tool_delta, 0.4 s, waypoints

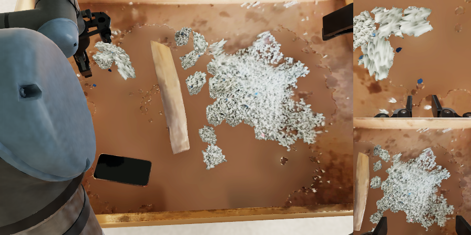R 292 334 333, -3 87 49, 100 -1 8, 88. L -240 685 508, 0 100 0, 37 0 -93, 28. Camera 767, 3 89 46, 100 -3 0

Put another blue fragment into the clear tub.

R500500500500500500501 L505500570500500500500
